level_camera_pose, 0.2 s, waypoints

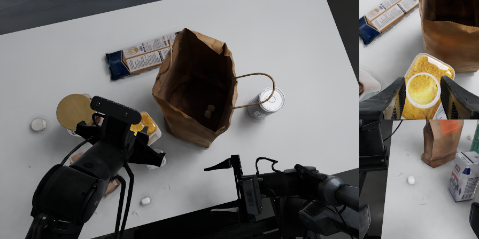R 96 671 -71, -93 35 -12, -12 0 99, 99. L -84 514 67, 20 85 48, 93 -1 -37, 35. Camera 791, 2 99 17, 100 -2 0
R524668232407535488488500599099 L479628267520585548593499463035

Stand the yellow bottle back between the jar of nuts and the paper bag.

R524669233408537489488500599100 L473635274514586550597500474022
